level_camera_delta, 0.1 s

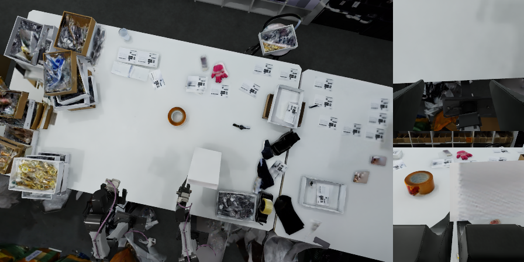R -56 1262 -216, 23 -10 97, 97 -2 -23, 4. L -453 1196 -281, 13 88 46, 97 -1 -25, 87. Camera 1503, 0 100 5, 100 0 0

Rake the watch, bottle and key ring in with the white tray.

R529501528498494501496 L500500500500500500500
